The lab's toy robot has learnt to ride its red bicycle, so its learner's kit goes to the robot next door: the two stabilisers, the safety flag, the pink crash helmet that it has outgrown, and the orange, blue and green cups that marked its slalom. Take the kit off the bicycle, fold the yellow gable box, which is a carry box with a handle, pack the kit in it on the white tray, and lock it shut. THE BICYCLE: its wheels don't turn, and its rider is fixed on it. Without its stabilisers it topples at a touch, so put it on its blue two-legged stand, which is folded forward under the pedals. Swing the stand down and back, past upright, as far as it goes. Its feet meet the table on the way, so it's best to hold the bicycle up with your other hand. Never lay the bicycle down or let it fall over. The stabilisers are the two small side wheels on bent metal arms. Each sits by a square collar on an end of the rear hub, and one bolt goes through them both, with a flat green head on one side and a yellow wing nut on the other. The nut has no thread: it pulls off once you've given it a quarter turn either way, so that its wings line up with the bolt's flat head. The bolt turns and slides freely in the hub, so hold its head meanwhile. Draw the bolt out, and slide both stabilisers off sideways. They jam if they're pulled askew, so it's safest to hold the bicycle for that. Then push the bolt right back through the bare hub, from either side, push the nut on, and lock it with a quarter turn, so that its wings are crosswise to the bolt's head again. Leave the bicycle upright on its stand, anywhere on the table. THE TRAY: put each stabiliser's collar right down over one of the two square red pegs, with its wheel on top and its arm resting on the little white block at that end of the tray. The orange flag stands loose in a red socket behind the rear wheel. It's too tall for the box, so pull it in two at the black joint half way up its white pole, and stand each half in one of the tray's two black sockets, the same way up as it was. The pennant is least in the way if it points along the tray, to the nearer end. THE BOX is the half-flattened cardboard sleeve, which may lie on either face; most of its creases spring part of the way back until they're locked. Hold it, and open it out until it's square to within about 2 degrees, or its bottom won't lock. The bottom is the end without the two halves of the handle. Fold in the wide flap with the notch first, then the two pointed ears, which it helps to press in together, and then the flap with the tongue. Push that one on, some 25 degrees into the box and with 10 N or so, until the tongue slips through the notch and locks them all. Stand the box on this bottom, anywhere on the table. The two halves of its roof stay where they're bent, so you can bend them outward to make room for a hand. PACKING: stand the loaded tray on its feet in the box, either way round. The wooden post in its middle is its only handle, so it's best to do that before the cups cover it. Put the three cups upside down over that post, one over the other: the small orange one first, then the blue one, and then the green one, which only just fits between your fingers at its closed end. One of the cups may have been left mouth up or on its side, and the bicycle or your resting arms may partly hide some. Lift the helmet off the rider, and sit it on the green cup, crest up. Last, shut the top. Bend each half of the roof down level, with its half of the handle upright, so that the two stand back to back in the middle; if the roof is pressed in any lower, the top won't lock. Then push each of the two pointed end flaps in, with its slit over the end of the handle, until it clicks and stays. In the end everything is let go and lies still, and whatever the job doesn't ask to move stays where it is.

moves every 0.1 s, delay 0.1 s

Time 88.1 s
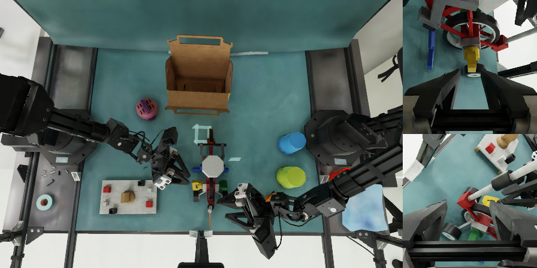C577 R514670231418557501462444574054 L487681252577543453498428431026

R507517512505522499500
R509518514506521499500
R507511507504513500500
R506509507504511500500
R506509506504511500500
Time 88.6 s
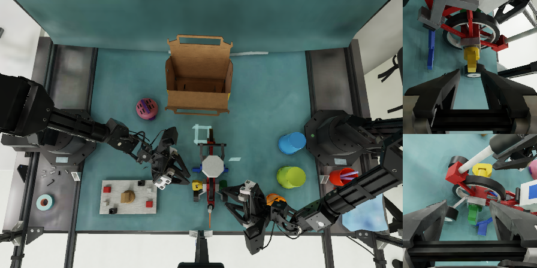C577 R517676238423557527481438576054 L487681252577543453498428431026

R506509507504512500500
R504506502502507501500
R503504500502506501500
R503504500502506501500
R503504500502506501500
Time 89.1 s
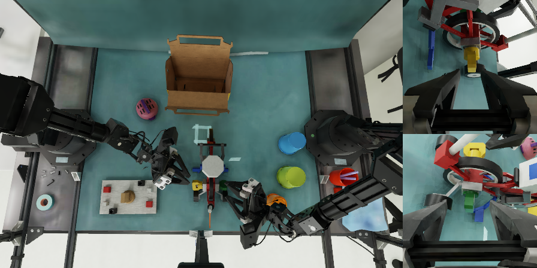C577 R519681244429556543492433574054 L487681252577543453498428431026

R503503499501505501500
R503503499501504501500
R503504500501505501500
R502504500501504501500
R501501498500502502500
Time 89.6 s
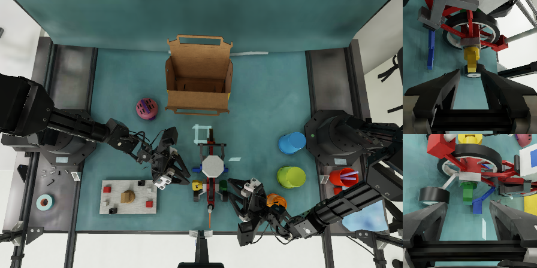C577 R521683246434555551497430572054 L487681252577543453498428431026

R499499495
R499498495
R499498494
R499498494
R499498494
R499498494
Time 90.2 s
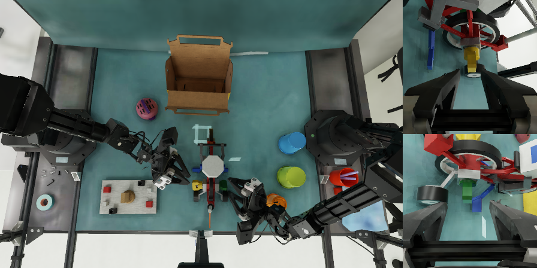C577 R521683246434555552499431572054 L487681252577543453498428431026

R500499496
hold
hold
hold
R500500500500500500470 L500501498499499500500
